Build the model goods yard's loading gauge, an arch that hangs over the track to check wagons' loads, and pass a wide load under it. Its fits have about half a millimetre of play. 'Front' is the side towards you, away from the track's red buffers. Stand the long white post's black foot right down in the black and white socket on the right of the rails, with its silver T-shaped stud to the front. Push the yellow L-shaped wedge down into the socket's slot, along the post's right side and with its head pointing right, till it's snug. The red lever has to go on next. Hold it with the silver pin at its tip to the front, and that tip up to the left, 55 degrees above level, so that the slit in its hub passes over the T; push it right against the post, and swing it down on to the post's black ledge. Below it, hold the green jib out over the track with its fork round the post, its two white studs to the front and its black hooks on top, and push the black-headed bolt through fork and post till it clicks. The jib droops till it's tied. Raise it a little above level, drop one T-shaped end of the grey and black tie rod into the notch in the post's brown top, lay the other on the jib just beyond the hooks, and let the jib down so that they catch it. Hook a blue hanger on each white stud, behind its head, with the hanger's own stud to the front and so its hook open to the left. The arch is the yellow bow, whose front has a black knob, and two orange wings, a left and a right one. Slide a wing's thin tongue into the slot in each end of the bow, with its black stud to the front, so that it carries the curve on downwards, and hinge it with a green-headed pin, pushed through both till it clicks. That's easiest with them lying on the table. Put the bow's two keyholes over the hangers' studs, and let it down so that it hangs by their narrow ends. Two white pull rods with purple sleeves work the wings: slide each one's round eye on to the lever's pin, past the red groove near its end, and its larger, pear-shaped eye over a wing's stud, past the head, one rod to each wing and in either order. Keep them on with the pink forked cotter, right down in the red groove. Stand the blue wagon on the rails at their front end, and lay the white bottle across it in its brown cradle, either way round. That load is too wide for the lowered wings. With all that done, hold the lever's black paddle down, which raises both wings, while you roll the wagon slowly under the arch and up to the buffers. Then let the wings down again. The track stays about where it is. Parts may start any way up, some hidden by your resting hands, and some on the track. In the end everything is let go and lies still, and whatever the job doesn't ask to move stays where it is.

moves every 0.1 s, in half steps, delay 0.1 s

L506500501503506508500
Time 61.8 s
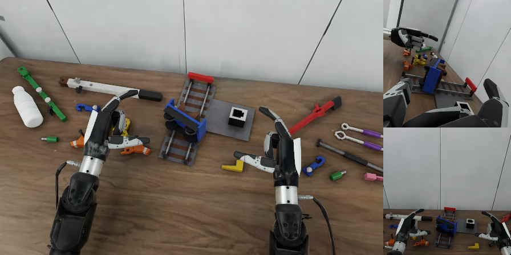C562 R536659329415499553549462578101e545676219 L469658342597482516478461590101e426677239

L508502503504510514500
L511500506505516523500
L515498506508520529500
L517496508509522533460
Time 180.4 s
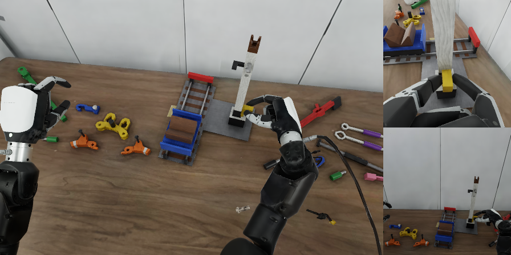C562 R540673353421551534538497592012e525657257 L426647352555558560516422561030e399670241

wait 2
R498504500
R498508500
R498510500502498498493
R498514502
R500500500
R500500500
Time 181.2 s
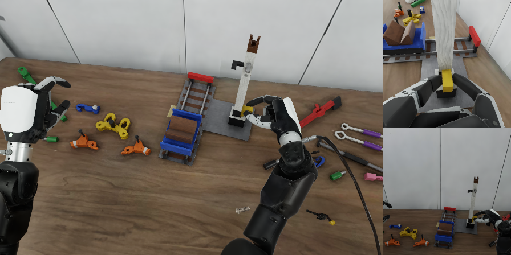C562 R539673353421552534538496593012e525658256 L426647352555558560516422561030e399670241

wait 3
R498500500502498500527
R498500500500500500527
R500500500500500500516
R498498500500500500505
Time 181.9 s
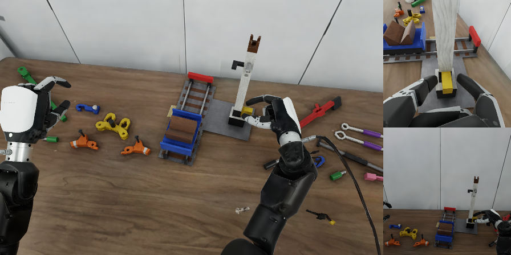C562 R539673353422552534537496593029e525658256 L426647352555558560516422561030e399670241

R506496497
R511492494
R525484488
R538478484
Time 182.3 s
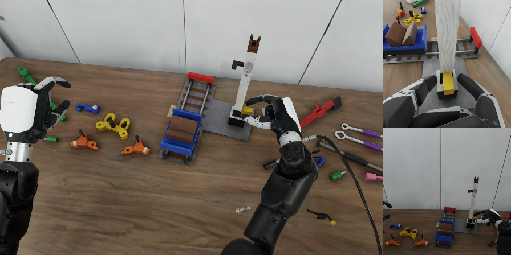C562 R539672353421552533536496593029e525658257 L426647352555558560516422561030e399670241

R548474483
R548476485
R533486491
R516496496
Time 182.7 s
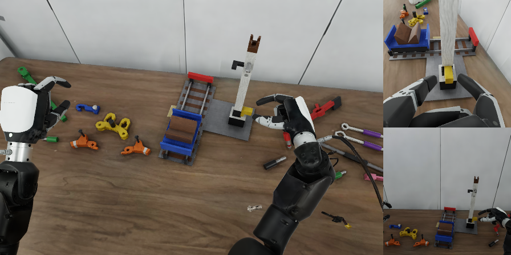C562 R546668350422553533536496593029e529658257 L426647352555558560516422561030e399670241

R506500497
hold
hold
R503496481499494494500
R503492465498488486500
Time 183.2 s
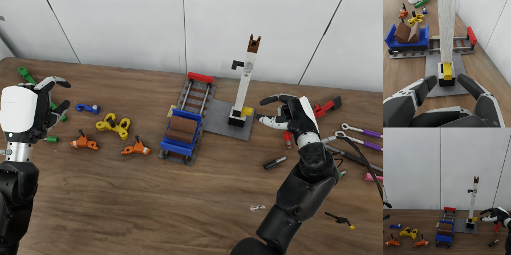C562 R547667349421553532535497594029e530658256 L426647352555558560516422561030e399670241

R506486447497484478500
R509482436496480472500
R510480432495478468496
R512480432495478466500
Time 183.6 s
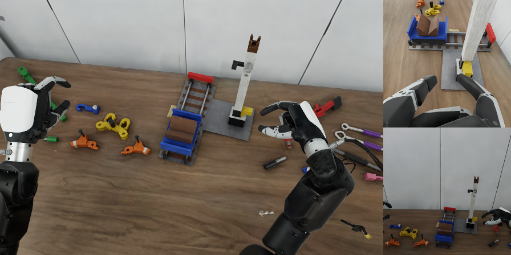C562 R547664337426565519521496598029e537661252 L426647352555558560516422561030e399670241

R513482439497476466500e622524448
R518494443495476462500
R526508456490478461500
R526510472491478463500
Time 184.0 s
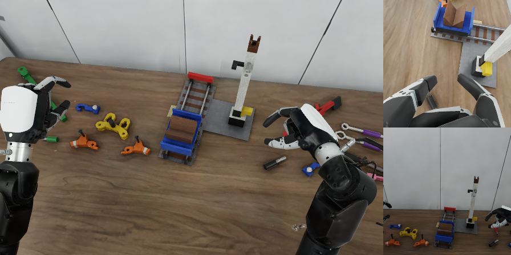C562 R548659329437577508505494600029e553663246 L426647352555558560516422561030e399670241

R524506484493476465500
R521502493495476466500
R522500497495476466500
R518498497495476466500
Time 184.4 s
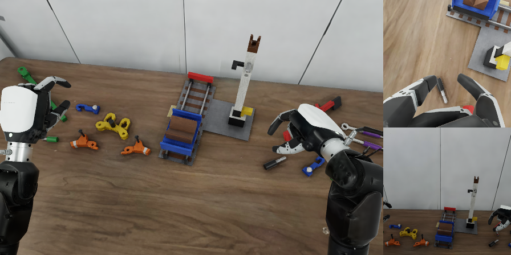C562 R551660326457590494486500599029e570657245 L426647352555558560516422561030e399670241

R520498499495476466500
R520498499495476466500
R520498499493476467500
R518498499493476469500
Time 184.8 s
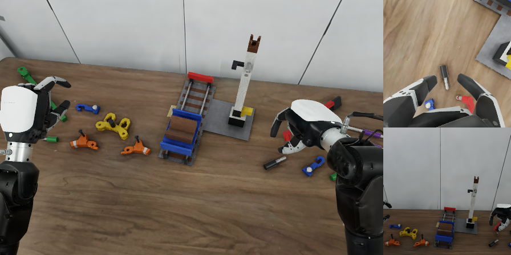C562 R553660325479597485471508595029e579649248 L426647352555558560516422561030e399670241

R520496499495476468500
R520496499495476468500e542440514
R518498499495476466500e541436516
R523496503497476464500
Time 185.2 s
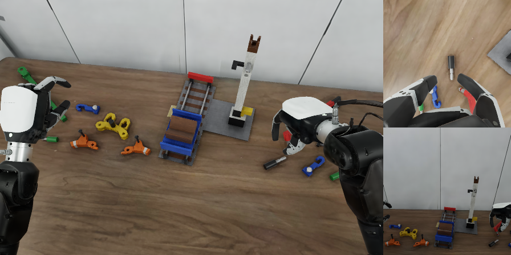C562 R555661324502598479458520589029e585639251 L426647352555558560516422561030e399670241

R521494505497474468500
R517496508496476470500e519442521
R519502518495476468500e516436526
R525504531497476466500
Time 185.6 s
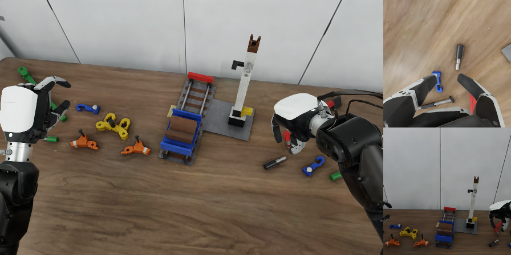C562 R557662325525594478448532579029e588630255 L426647352555558560516422561030e399670241

R525508547497476468500
R523512559498476470500
R518516566496476470500e468440555
R513514563494478473500e465436554
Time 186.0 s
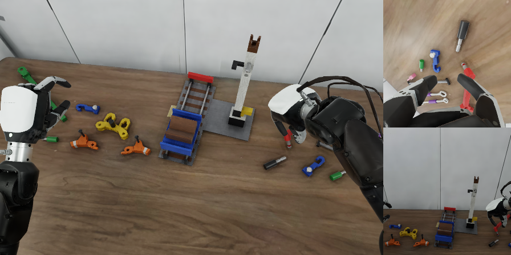C562 R561665333545587481444544570029e586623261 L426647352555558560516422561030e399670241

R516504544497486478500
R513504534500490486500
R512512529500490488500
R510518525499490490500e481470521
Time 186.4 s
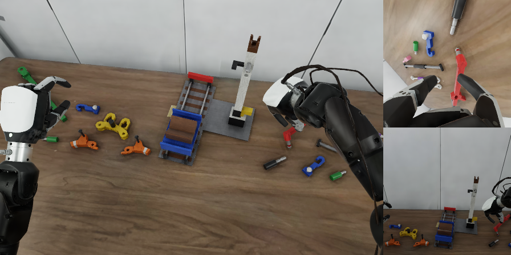C562 R564668342559580485444553563029e581615268 L426647352555558560516422561030e399670241

R507516519499492492500e485466520
R512508514501496490500
R512506510501498494500
R507510507
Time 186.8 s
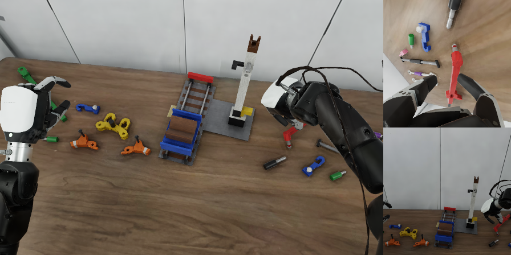C562 R565671344562577486444556560029e578612271 L426647352555558560516422561030e399670241

R505512505500498498500e493482509
R505514505499498496500e493478509
R511506506501498494500
R509498507
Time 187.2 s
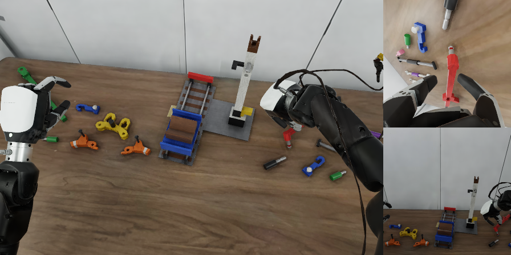C562 R566674344564576486444558559029e578611271 L426647352555558560516422561030e399670241

R503496506
R501498504
R501496504
R501498504
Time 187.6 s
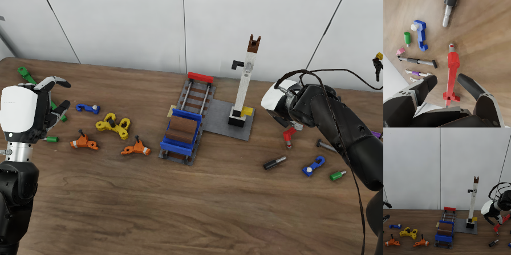C562 R566674344564576487444558559029e577610272 L426647352555558560516422561030e399670241

hold
hold
hold
hold
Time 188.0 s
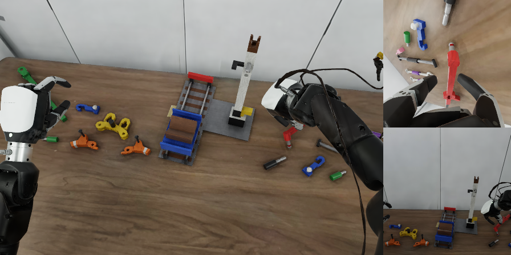C562 R566674345564576487444557560029e577610272 L426647352555558560516422561030e399670241

R508514499
R516526500
R518534497
R517540493497502496500
R509534493e494498503
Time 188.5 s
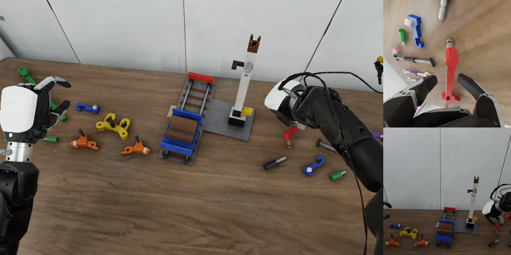C562 R569677346564576488444556561029e577611272 L426647352555558560516422561030e399670241

R503528492e497492505
R508512497500498498488
R505496503502500500488
R501494504500500500482
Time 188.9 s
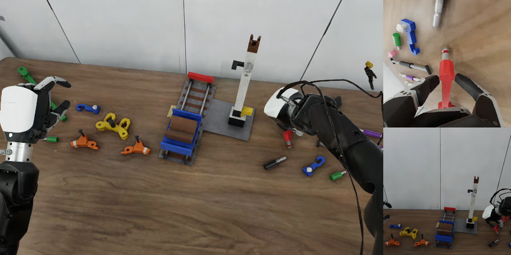C562 R569682344564575487444558559019e577611272 L426647352555558560516422561030e399670241

R502498500500500500487
R502500500500502500494
R500500500500500500494
R500500498500500500494
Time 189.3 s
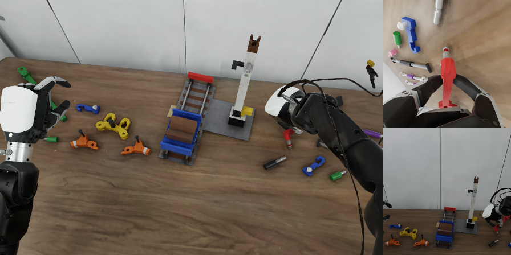C562 R570681345564575487444557560011e577611272 L426647352555558560516422561030e399670241

hold
hold
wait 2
R502492500
R502484498
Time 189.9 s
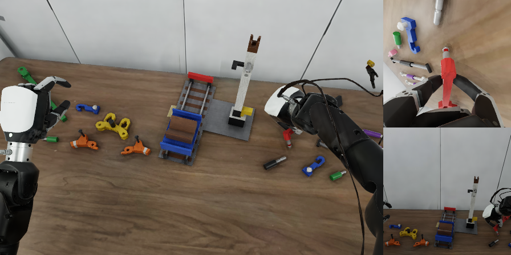C562 R570681345564576488444557560011e577610272 L426647352555558560516422561030e399670241

R501466494e510462501
R499452492e516450498
R505444493
R505446491
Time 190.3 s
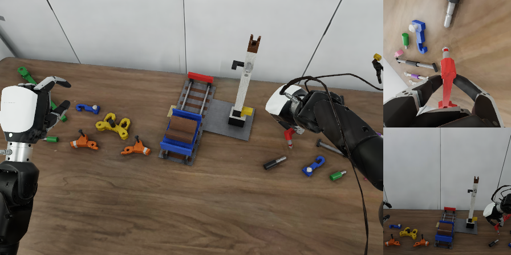C562 R569676343564576487444557560011e579606271 L426647352555558560516422561030e399670241

R501468494
R500486500
R500496500
hold
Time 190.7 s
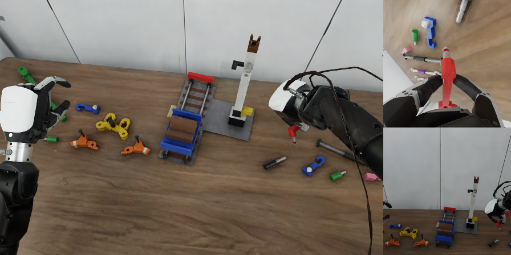C562 R570671342564575488444557560011e583601269 L426647352555558560516422561030e399670242

hold
R486490486499502508494 L521498495494508499500
R469484470499502518494 L543496488489516495500
R460474459500502526494 L562488483487522494496
R459472451500502528494 L572482481487524494500
R472480460499502520494 L559484485492520497500
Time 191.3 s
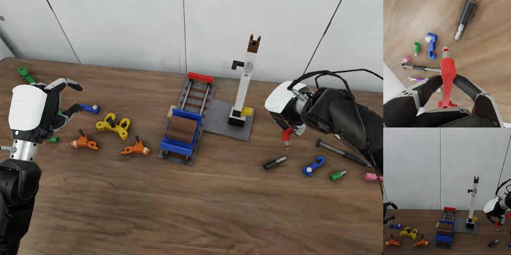C562 R562666335551585486437548561011e588600266 L436648349564561546521428566030e399669243

R471482464499502522494 L557484488491520495500
R460478463500504526494 L564486485485522494500
R465478469499502524494e525490476 L559486485487520496500
R466478475499502524494 L561482487491520495500
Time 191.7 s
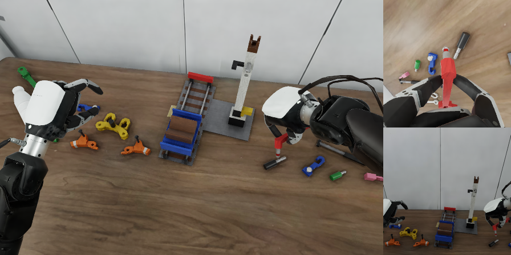C562 R556663329538591484432539562011e593599261 L446647346571562533527433569030e400668247

R465476479502502526494 L566484484487524494500e525496531
R467478485501502524494 L561486485489522494500e526498529
R467478485501502524494 L565482487489522494500
R463474483500504528494 L571484486487524494500
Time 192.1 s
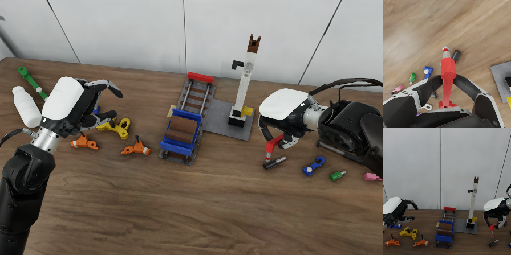C562 R549658324520596483427526563011e597598257 L460645343577562514536439570030e404667252

R468476486501504524494 L563484487489520494500
R468476486501504524494 L563486489487520494500
R461474483500504528494 L569488486485524494500
R468478486501502524494 L561490489487520496500
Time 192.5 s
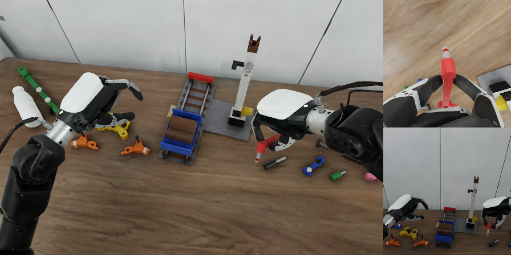C562 R542653321504598482425515564011e599599254 L471644340581559499543443570030e407665257

R470478486501504524494 L563488489489520494500e539492531
R463476483500506528494 L569488486485524492500e543490532
R467478485499504524494 L563488487487522494500
R468478486499502524494 L563486487489522495500
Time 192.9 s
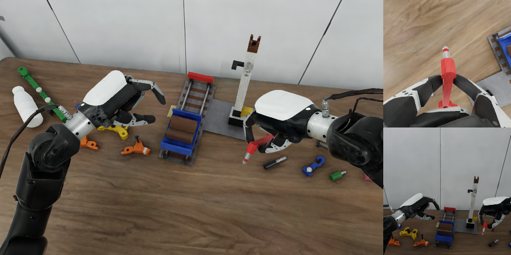C562 R536649318486597481425502566011e601601251 L483643337581555481551449569030e414663263

R464474487500504526494 L570486484487524494500
R468478488501504524494 L562488485487522494500
R467478493501504524494 L566488484487522494500
R465478497500504526494 L567490486487522494500
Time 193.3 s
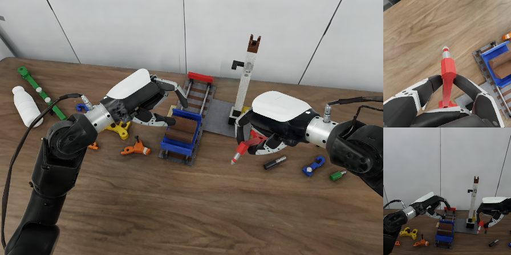C562 R529644316469593482427490568011e602604249 L495641334579549464559453566030e420660269

R468478501499504524494 L563490487489520495500
R470482504499502522494 L552494484492516497500
R473484506501502520494 L542496486493514497500
R475484508501502518494 L536498487493512497500
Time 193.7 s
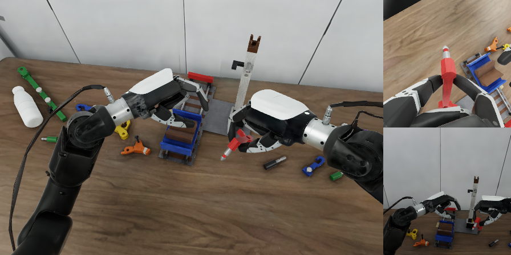C562 R524640316455587482432480570011e602607249 L506641331576543452565455562030e426658273

R479486507500502516494 L531498489496508499500
R485490506500502512494e494524501 L523498491498506498500
R486492504501502510494 L517500491
R486492504499502510494 L515502492
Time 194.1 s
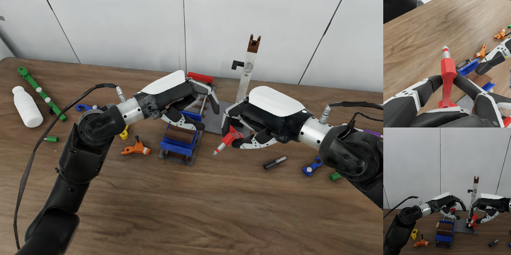C562 R521637317447583483435473571011e601610249 L511641329574541447567456560030e430657274

R486492504499500510494 L515502492498504500500
R485490506502500512494 L515504490
R485490506502502512494 L513504492
R490494503499502508494 L511502494
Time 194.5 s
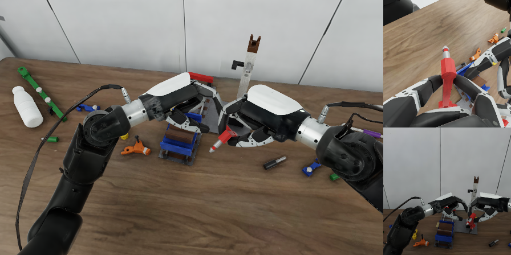C562 R519636318442580483437470572011e600612250 L513641327573541445568457559030e431657274

R494498503 L506502497
R498498502
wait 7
L507504493500500498500
L514508488497498496500
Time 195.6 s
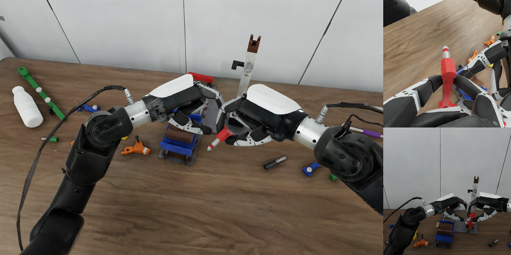C562 R518636318440578483438469572011e600613250 L514641327573541445569457558030e432657273

L520512483
L520512483
L512508488
L509506491
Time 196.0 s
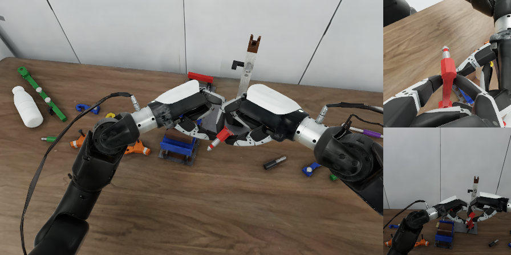C562 R518636318440578483438469572011e600613250 L518643324573539444568457559030e434659271

L509506493
L511508492
L511508490
L511506490
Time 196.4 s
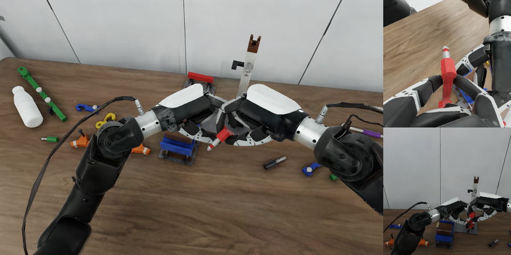C562 R518636318440578483438469572011e600613250 L520644323573539445568457559030e435660270

L507504495
L504502497498500498471
L500500500498500500471
L498500500498500500493
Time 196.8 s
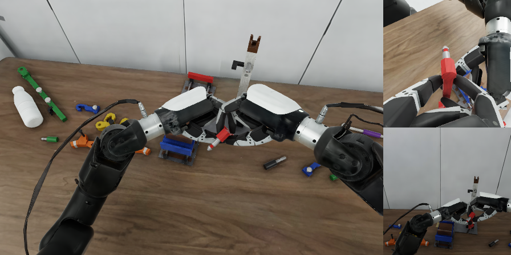C562 R518636318440578483438468572011e600613250 L521645322573539444568457559011e436661269

L498500500498500500493
L498500500500500498493
Le507504495
hold
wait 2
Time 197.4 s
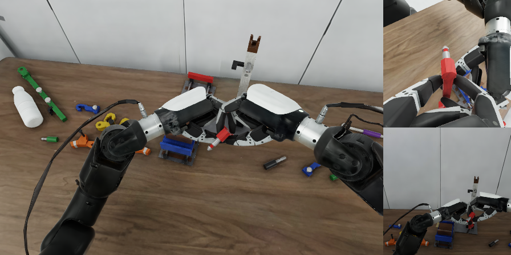C562 R518636318440578483438468572011e600613250 L521645322574539444568457559011e437661269

hold
R500500500500500500519
R500500498500500500519
R498500498500500500511
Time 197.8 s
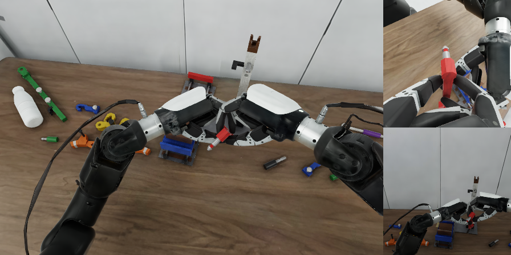C562 R518636318440578483438468572018e600613250 L521645322574538444568456559011e437661269

R500500498500500500505
R504496499
R508490501
R519478505
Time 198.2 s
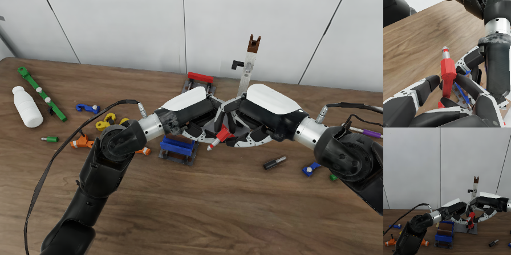C562 R518635318439578483439468572020e600613250 L521645322574538444568456559011e437661269

R527468506
R530462512
R530464512
R519478507
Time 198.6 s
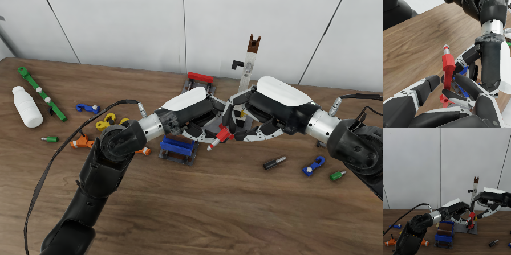C562 R523629320439577482439468572020e601610249 L521645322574538444568456559011e437661269

R508490503
hold
hold
hold
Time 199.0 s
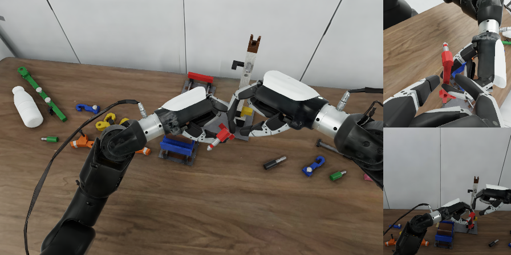C562 R524628320439578483439468572020e602609248 L521645322574538444568456559011e437661269

R514506500504506499500 L504478497499504492493
R529510504510514499500 L509456493500508484493
R544516508516520496500 L513436490499512476493
R550522509516524496500 L514424488498516472493
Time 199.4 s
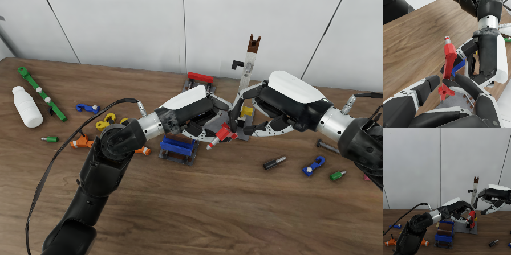C562 R527628321439579491442464573020e603609246 L522641320574533441567452557011e438661269

R537516505510518499500 L509444493497512480493
R539518504512520498500 L507442495495510480493
R546522508516524496500 L506428489492514475493
R539518502512520496500 L507442493495510479493
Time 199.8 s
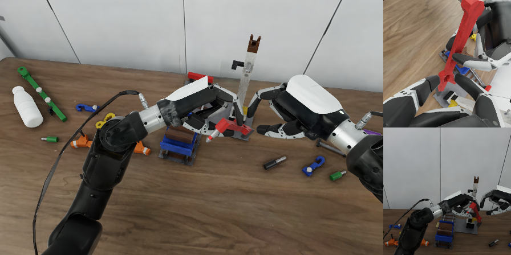C562 R535630323441580508452457577020e606611240 L523629318572519434564444553011e441659271

R539520502512520496500 L505442495491508481493
R544518508516524498500 L501432496482510476493
R537518505512518498500 L502444498487508482493
R541522502512520496500 L500442500484506484493
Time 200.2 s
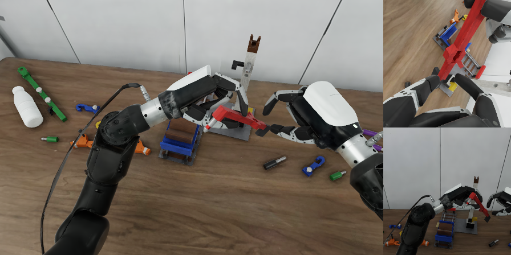C562 R543632324445580524462450578020e609613234 L524617316570504428558439553011e445657272

R548518507518524495500 L498432502473508482493
R537516503512518498500 L498446500482506486493
R539520502510520499500 L498444502482506486493e504486512
R550520507518526495500 L495434507473506484493e504484514
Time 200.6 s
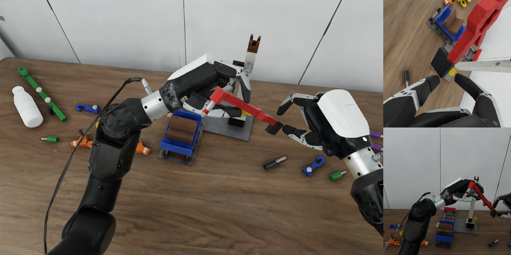C562 R550634325451578539472443577020e609616230 L524607316566487426555441559011e449655273

R560522511521530495500 L496438515470504488493
R562526511520530495500 L497442519468502488493
R560528510520530495500 L505462532467498493493
R562530509520532497500e473586470 L514482538465496499493e437472541
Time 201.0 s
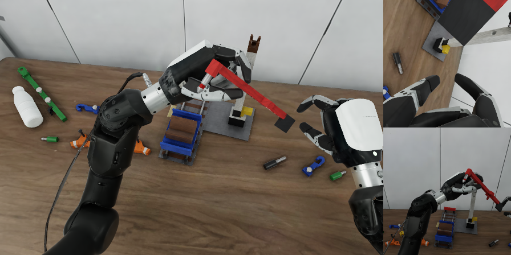C562 R564637328466571562485431571020e608625225 L523596321562462431551453572011e448651277

R556530508518530497500e452624460 L519514550469492509493e418466548
R555536506513530504500 L523554563476486528493
R543536502507522507500 L515542548482490519493
R535528503507518505500 L508536541484488518493
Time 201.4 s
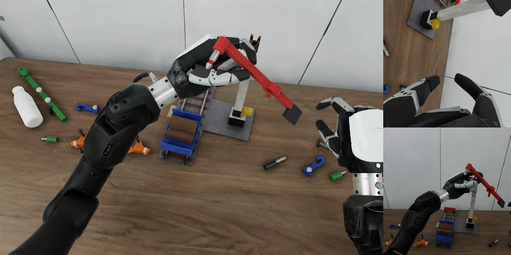C562 R572639329478564574493423564020e602640221 L526599329567453442549469582011e440647282

R535516505512516498500 L506534544478486517493e448458532
R523508503508512501500 L494542541481478525493
R510510501e475534492 L481538535484474527493
R502506500e475534492 L470530518487474524493
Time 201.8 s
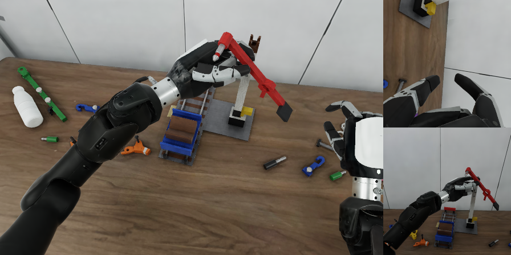C562 R577642330486560579499420560020e597647219 L526607338579453462539491592011e430640287

R500504498 L471524510491476522493
R502506498 L480516501496486515493
R502504498 L489510506497492510493e471468512
Re473530494 L490508514495492509493e478466513
